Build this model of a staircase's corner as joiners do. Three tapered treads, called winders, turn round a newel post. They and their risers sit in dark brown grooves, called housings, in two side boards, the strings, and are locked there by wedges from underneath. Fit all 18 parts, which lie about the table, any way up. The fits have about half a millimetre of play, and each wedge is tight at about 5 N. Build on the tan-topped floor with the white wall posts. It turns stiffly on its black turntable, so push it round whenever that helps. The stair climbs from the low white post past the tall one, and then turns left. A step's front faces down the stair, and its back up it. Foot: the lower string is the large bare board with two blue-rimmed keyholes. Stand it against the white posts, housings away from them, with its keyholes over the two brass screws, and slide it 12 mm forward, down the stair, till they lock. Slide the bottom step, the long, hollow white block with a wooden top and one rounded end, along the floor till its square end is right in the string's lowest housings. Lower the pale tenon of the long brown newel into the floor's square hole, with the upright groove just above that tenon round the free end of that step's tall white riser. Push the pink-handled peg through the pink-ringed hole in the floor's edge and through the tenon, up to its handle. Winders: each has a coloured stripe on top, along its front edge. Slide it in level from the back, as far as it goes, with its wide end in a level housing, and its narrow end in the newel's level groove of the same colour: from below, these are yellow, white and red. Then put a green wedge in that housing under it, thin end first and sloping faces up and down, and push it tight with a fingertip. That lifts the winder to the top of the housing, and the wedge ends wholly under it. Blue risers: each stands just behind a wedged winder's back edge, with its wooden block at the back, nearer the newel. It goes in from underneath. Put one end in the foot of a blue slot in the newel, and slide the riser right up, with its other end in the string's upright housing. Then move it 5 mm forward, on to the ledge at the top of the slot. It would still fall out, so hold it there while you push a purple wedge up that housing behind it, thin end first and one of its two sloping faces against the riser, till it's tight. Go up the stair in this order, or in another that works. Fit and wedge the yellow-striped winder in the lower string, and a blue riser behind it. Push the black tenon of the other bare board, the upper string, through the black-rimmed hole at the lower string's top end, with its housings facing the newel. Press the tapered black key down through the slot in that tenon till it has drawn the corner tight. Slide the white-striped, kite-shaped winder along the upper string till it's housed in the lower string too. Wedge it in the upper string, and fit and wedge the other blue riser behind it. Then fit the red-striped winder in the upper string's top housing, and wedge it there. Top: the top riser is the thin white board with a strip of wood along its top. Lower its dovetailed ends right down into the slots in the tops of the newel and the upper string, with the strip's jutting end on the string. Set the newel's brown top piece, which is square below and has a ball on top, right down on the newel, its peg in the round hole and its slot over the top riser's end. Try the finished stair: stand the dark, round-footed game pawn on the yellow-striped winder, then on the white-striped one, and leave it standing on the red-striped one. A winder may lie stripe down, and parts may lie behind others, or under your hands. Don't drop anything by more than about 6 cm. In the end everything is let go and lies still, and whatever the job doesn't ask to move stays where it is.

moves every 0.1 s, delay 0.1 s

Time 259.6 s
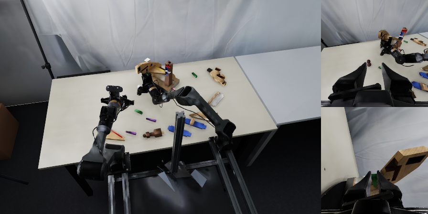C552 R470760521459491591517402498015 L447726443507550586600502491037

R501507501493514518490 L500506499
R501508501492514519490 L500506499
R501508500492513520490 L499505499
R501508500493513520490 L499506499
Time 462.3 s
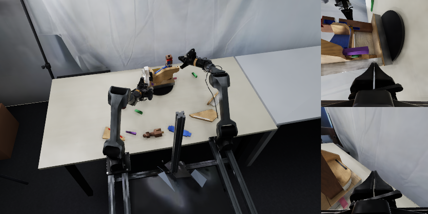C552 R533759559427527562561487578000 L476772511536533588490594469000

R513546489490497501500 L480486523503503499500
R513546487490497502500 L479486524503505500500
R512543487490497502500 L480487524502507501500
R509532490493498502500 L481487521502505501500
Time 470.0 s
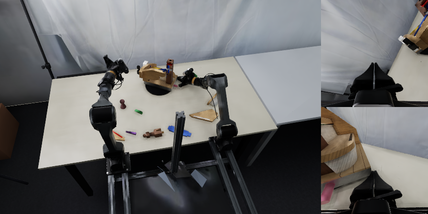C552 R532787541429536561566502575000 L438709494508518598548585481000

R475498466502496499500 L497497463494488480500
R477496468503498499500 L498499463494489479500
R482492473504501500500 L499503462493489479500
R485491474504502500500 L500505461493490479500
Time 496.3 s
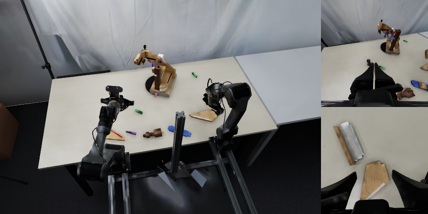C552 R582779462522596516551503414094 L447725442507551586600502491000

R502504496497500499500
R502504496497500499500
R502504496497500499500
R502504496497500499500
R502504495497500499500
R502504495497500499500
R501503496497500499500
R501503497497501499500
R501502497
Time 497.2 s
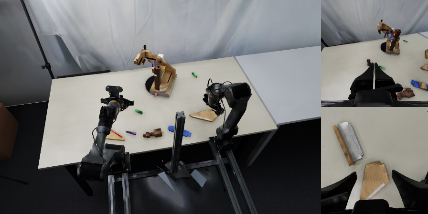C552 R583779461522596516552502414094 L447725442507551586600502491000

R500502497
R500501498
R500501498
R500501498
R500501498
R500501498
R500501498
R500501498
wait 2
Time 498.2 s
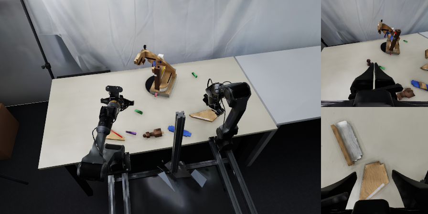C552 R583780461522596515551501414094 L447725442507551586600502491000

hold
hold
hold
hold
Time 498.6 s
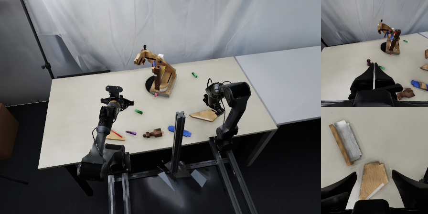C552 R583780461522597514551500414094 L447725442507551586600502491000

R502507501
R503513502
R503512502
R504512502
R505513502
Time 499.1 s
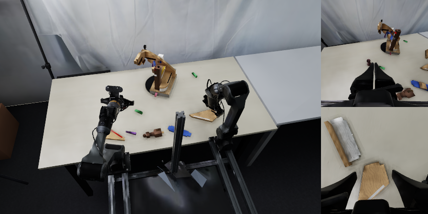C552 R583783461522597513551500414094 L447725442507551586600502491000

R505513501
R505512500
R504510501
R504509500
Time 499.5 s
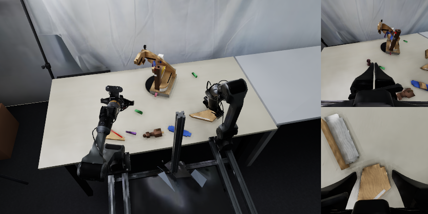C552 R584787461523597513551499414094 L447725442507551586600502491000

R504510500
R504510500
R503507500
R502504499
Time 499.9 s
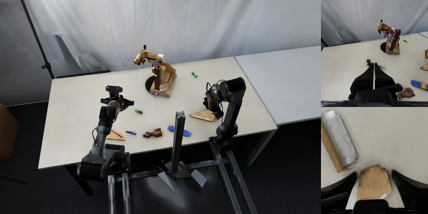C552 R584789462522597513551500414094 L447725442507551586600502491000

R502502499
R502502498
R502502498
R502502498
R502502498
R502502499
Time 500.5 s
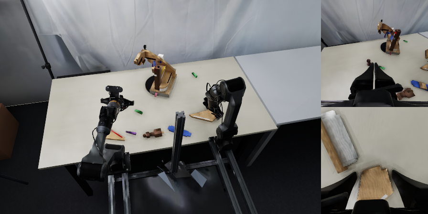C552 R584789462522597513551500414094 L447725442507551586600502491000

R502501499
hold
hold
hold
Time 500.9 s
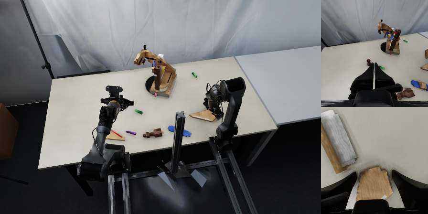C552 R585790462522597513551500414094 L447725442507551586600502491000

hold
hold
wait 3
R500500500499500500466
R500500500499500500466
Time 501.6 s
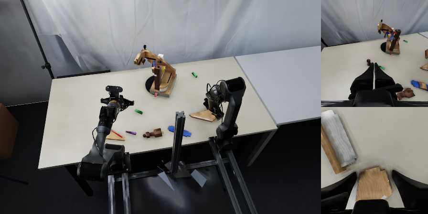C552 R585790461522597513551500414087 L447725442507551586600502491000

R499500501500500500480
R499500501500500500488
R499500501500500500489
R499500500500500500489
R498490502 L506500508501500495528
R497479503 L512500516502500490528
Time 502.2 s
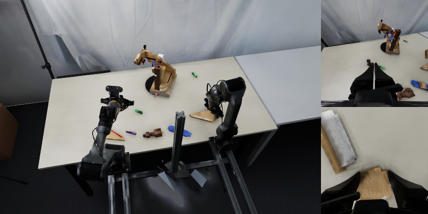C552 R585790461523597513551500414072 L447725442507551586600502491010

R489474510500494501490 L522502525503500484518
R480473517500489503490 L528504530504499479500
R471478522499484504490 L534507529502499476500
R466481525500481505490 L536510526501500475500
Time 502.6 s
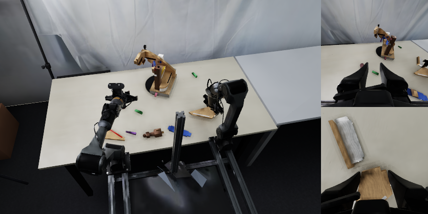C552 R581782466520597515559501419072 L455725451517544588598483490028

R473487518500485504490 L527510518500501482500
R472489517499484504490 L525510516500500482500
R468489518499483504490 L527512517499500480500
R474491515499486503490 L521511513498499484500
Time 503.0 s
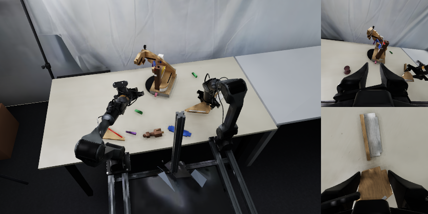C552 R572778473512598518573504432072 L465726457527538588592464488028

R471489515500485504490 L520513514498498483500
R467488517500483504490 L522515515498497481500
R472490513500486504490 L517512512498498485500
R469488513501485504490 L515514511498496485500
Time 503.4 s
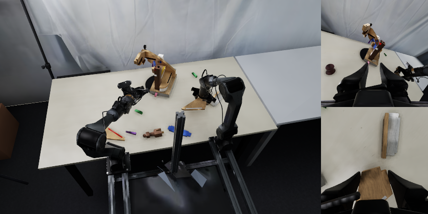C552 R563776478505598521584507446072 L473730462532535588584447490028

R465487514501482505490 L516516513498495483500
R472489511501486504490 L512515510499496487500
R469488512502485504490 L515516508498496484500
R465486512502483505490 L521518507497497481500
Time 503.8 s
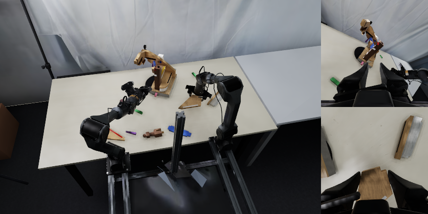C552 R556773482498598522591510460072 L478733466534530589576435493028

R471488510501486504490 L516515505497498485500
R467486509502484505490 L517516504497498484500
R463485510503482505490 L522519503497498482500
R470487507502486504490 L517516502498498486500
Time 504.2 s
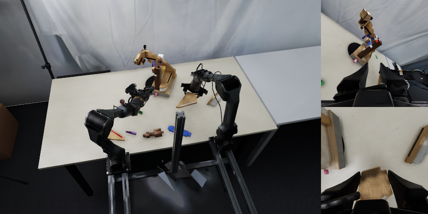C552 R546770485490597523596515478072 L486737467539525589562422495028

R468485507503485505490 L516518500497498485500
R464483507503483505490 L519520499497498483500
R457480508505479506490 L522523500497498481500
R453478508505477507490 L522522501497498481500
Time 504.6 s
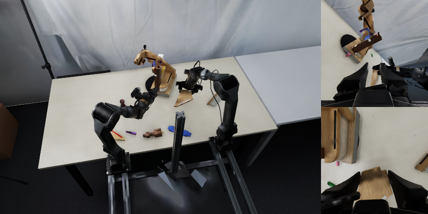C552 R538766488483596524598519493072 L493742468542521589549413497028

R453477506506477507490 L515517507498498487500
R454477505506477507490 L511512512499498492500
R454476503507478507490 L505505510500499496500
R456476502507479507490 L502501506
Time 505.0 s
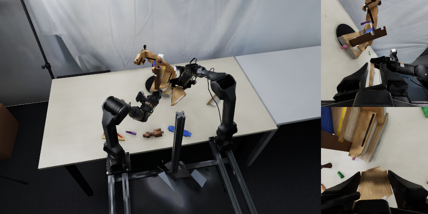C552 R523760491470592524594525522072 L499747470543517589537407500028

R467482500505485505490 L499501502
R471483499504487505490 L499502501
R474484498504488505490 L500502501
R474483498504488505490 L499502501
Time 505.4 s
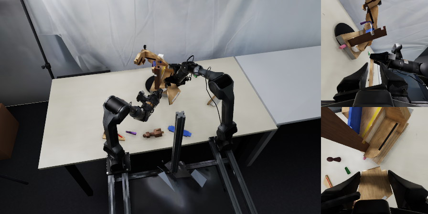C552 R514756491463590524588527538072 L499747470543516589536407500028

R476484498504489505490 L499502502
R482488498502493504490 L499502502
R484489498502494504490 L499502501
R485489498502495503490
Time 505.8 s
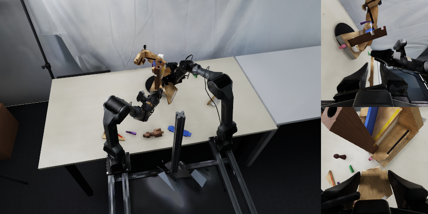C552 R510754491458588523584528546072 L499747471543516589536407500028

R484488498502494503490
R484488498502494504490 L499502501
R485488498502494504490
R485488498502495504490
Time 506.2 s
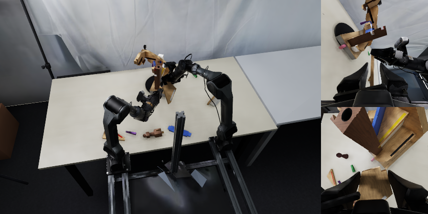C552 R508752491456587522582528551072 L499747471543516589536407500028

R487489498502496503490
R489491498501497503490
R491492498501498503490
R492492498500498503490
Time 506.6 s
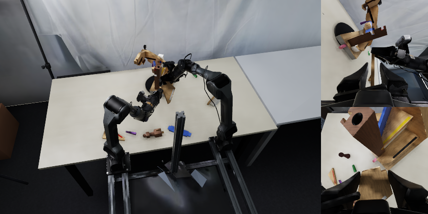C552 R506752491455586522580528554072 L499747471543516589536407500028

R492492498
R493493498
R493492499
R493492499
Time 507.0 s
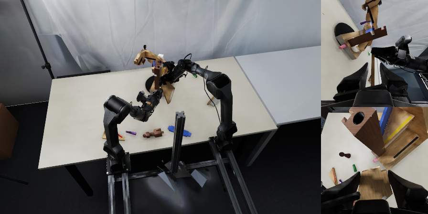C552 R506752491454586522579528554072 L499747471543516589536407500028

R493492499
R493493499
R493493499
R495494499
R495495499
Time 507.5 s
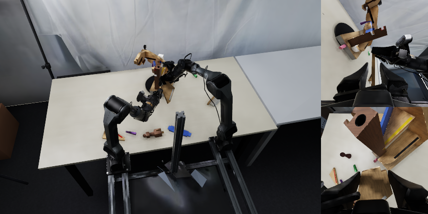C552 R505751491454586522579529554072 L499747471543516589536407500028

R495495499
R495495499
R495495499
R496495499
R496496499
R498497499
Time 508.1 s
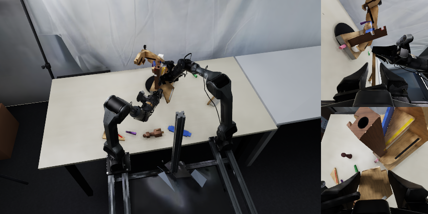C552 R505750491453585521578530554072 L499747471543516589536407500028

R498498499
R499498499
R499498500
R499498500
R499498500
R499498500
R499498500
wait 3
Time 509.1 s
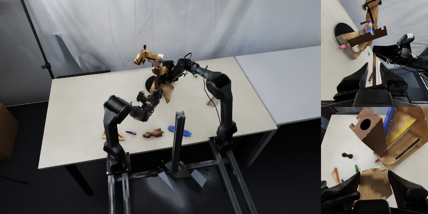C552 R504750491452585521578530555072 L499747471543516589536407500028

hold
L503501506
L506501512
L506500511
L507499511500499500500
L508500511
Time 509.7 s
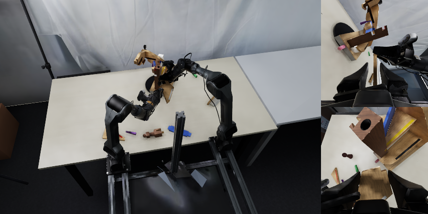C552 R504750491452585521578530555072 L500748474543516589536407499028

L507501512499499501500
L506501511
L504502509
L504502508
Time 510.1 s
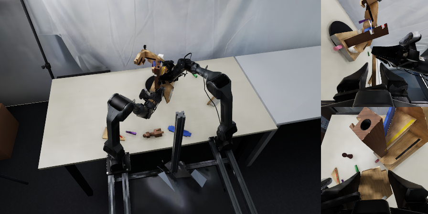C552 R504750491452585521578530555072 L503748477543516589536407499028

L504502509
L503501510
L502500507
L501500504
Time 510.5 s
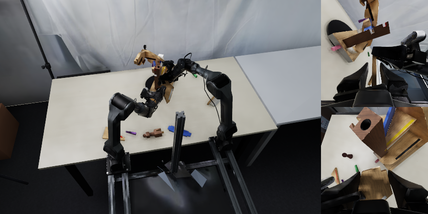C552 R504750491452585521578530555072 L504749479543516589536407500028

L501500503
L500500502
L500500502499499501472
L500500502499499501472
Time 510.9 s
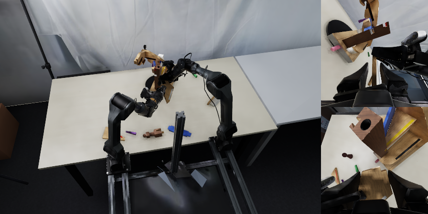C552 R504750491452585521578530555072 L504749479543517589536407500013

L500500502499499501488
L500500502499500501491
L500500502499500501491
L500500502499499501491
L500500502
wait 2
L500500502
L500500502
L499500502
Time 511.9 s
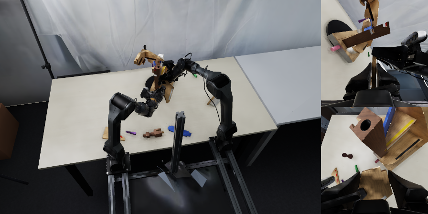C552 R504750491452585521578530555072 L504749479542517589536407500010

hold
hold
hold
hold
R500501499500500499514
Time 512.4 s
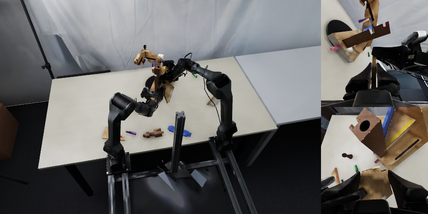C552 R504750491452585522578530555072 L504749479542517589537407500010

R500500499500501499513
R500500500500500500508
L501495500
R503500502 L501495500
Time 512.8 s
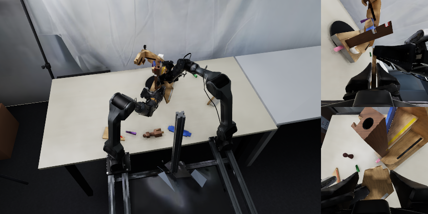C552 R503750490452585521578531554083 L503750479541520589539408503010

R503500502 L501495500
R503500502 L501495500
R503500502 L501495500
R509492504502501500500 L501495500
R514483505 L501495500
R516479502 L501495500
R516480499 L501496500
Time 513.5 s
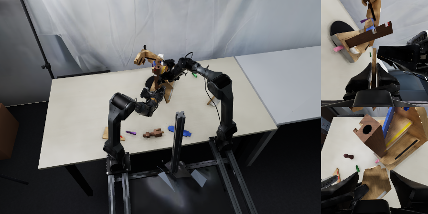C552 R506746491451585522578531554083 L503750479541519589538408502010

R510487499 L498489488503501497491
R506493500 L494482475504502496491
R504498501 L493483475503502496491
R505502502502502497462 L486491479501498495491
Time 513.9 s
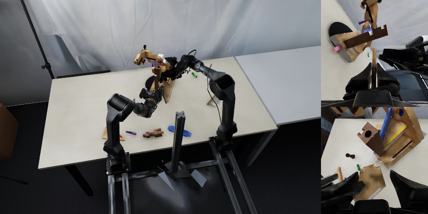C552 R508742490451584522578531554083 L502745475542514589535406499010

R507506502503504495462 L478500484498494494491
R510513501505509492477 L468508496496489491491
R512519500507513490495 L464512509495486488491
R509514501506510493500 L474509510497489491491
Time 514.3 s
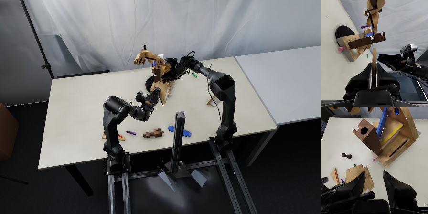C552 R510745489458587527583524551047 L495745472537513592528404502010

R508512501508510494500 L471512512497488491491
R507511500511510494500 L467515513497486490491
R505508501510509495500 L472514510497489492491
R501506499512507498500 L469516510497487491491
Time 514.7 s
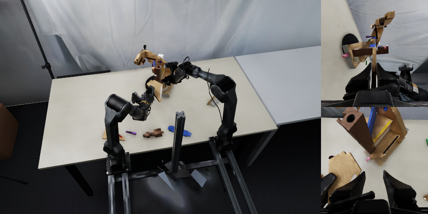C552 R513750488470587540590512541046 L485747478523511597513401508010

R499504497514505499500 L465517510497486491491
R498502497512504500500 L470516508497488493491
R491501492512501503500 L474511517499489493491
R486500487513498505500 L478507526501490494491
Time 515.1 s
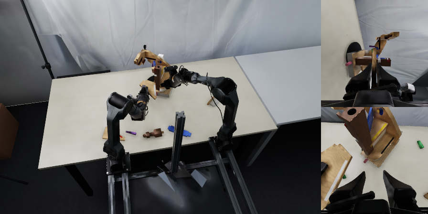C552 R512751486474581552592505539046 L475751481511512599504401511010

R484500484511497506500 L485499536504493495491
R484500484509496506500 L492492541506496497491
R485499485507495505500 L497489541507498499491
R490499491504496503500 L501490538506500501491
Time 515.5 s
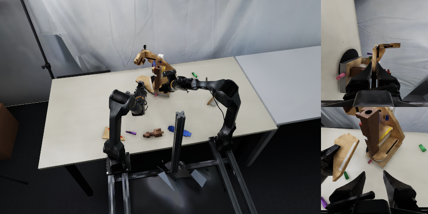C552 R507751481467574559590506542046 L471749495503505600497400505010

R495500496502498502500 L502493532504500502491
R498500499 L502496526502500502491
L502500521501501503491
L502502518
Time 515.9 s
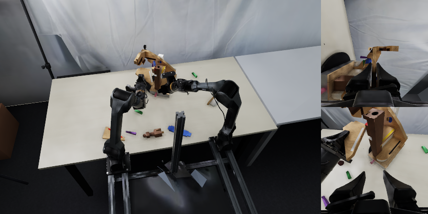C552 R506751480466572560590507543046 L470746504501499600497400499010

L502504511499501503491
R499501499 L504505509499501502491
L504506509498501502491
L504505510498501502491
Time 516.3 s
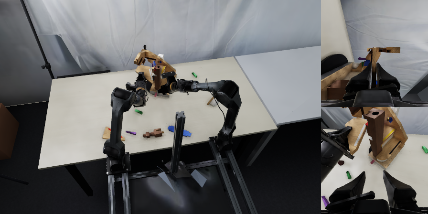C552 R506751480465572560590507544046 L470745508501498600497400498010

L503505510498501503491
L503505509498501503491
L503506509498501502491
L503505507
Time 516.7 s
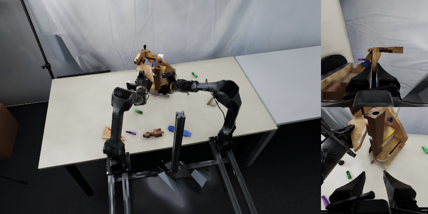C552 R506751480465572560589507544046 L471746511502498600498400498010

L502504504
L501504502
L501503502
L501503502
L501503502
L501503502
L501503502
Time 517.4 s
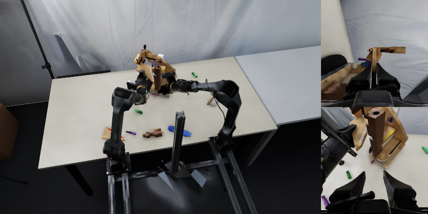C552 R506751480465572560589507544046 L471746512502499600498400499010

L501503501
L501503500
L501502500
L501502500
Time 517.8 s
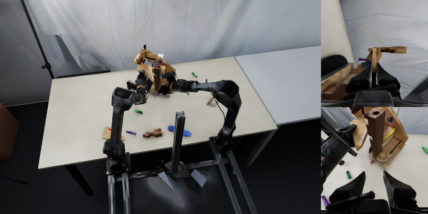C552 R506751480465572560589507544046 L471747512502499600499400499010

L501502500
L501502500
L501502499
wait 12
L501501502
L502502504500499500491
L503501506
L503499508
L502497506
L502496504
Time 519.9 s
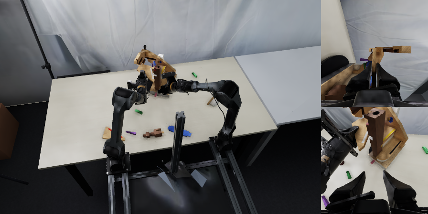C552 R506751480465572560589507544046 L472748513502500600500400500010

L501496503
L501496502
L501496502
L501496502
L501496502
L501496502
L501497502
L501497502
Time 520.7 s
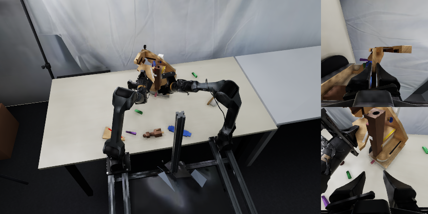C552 R506751480465572560589507544046 L472747514502500600500400500010

hold
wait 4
L500498501
L501497502
L501497502501500499491
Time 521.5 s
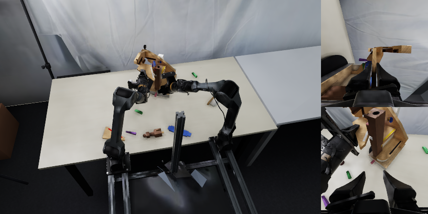C552 R506751480465572560589507544046 L472747514501500600499400500010

L501497503
L501497504
L502497505
L501498505
